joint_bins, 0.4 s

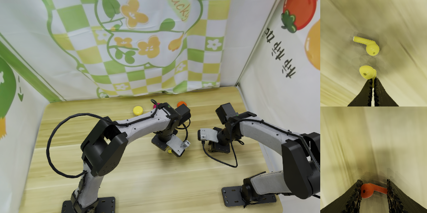R joints 15 82 39 -43 -18 -64, 199 -204 21, -2 30 -95, 98 -18 -8, 32. L joints -54 121 91 -64 -1 75, 225 6 33, -4 7 -100, -77 64 7, 5. Camera -86 36 855, 53 -3 -85, -8 -100 -1

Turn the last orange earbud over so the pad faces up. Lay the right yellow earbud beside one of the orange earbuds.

165 164 169 95 177 163 78 138 108 102 134 127 80 2
